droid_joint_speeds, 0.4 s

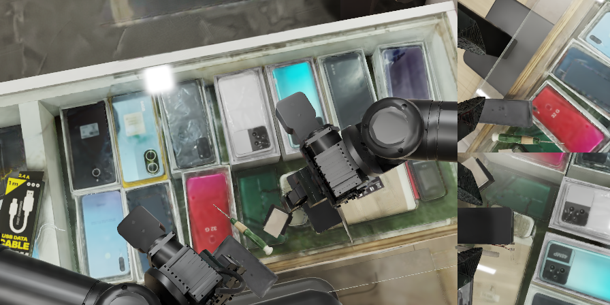R joints -77 -54 106 -115 -139 35 -61, 293 -173 17, 0 0 -100, 28 -96 0, 59. L joints -69 33 -110 -149 158 -65 75, 156 21 75, -13 -10 -99, 59 -80 0, 58. Camera 156 3 1054, 22 -5 -97, -20 -98 0

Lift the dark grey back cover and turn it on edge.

[0.00, 0.00, 0.00, 0.00, 0.00, 0.00, 0.00, 0.38, 0.15, -0.42, 0.05, 0.45, 0.04, 0.00, -0.05, 0.38]
